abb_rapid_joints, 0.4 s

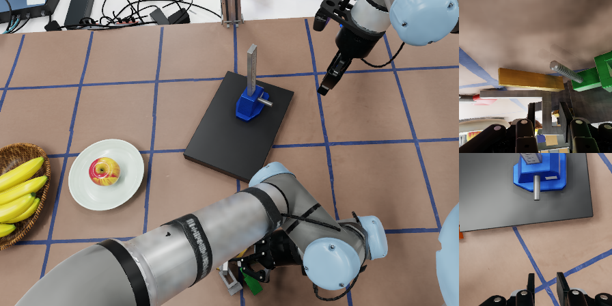R joints 86 -67 82 -96 -75 -65, 616 -216 182, -14 28 -95, 84 -47 -26, 26. L joints -144 -128 -91 -101 119 29, 265 8 37, -1 83 -56, -99 6 12, 28. Camera 171 -20 808, 41 4 -91, -2 -100 -5
T_ROB_R: MoveAbsJ [85.5,-66.8,82.5,-96.2,-75.2,-64.8], vmax, fine, tool0;
T_ROB_R: g_MoveTo 25.6;
T_ROB_L: MoveAbsJ [-143.6,-128.3,-91.4,-100.9,119.2,29.4], vmax, fine, tool0;
T_ROB_L: g_MoveTo 27.7;

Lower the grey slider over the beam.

T_ROB_R: g_MoveTo 25.4;
T_ROB_L: MoveAbsJ [-143.4,-128.0,-92.2,-100.4,119.4,29.6], vmax, fine, tool0;
T_ROB_L: g_MoveTo 0.4;
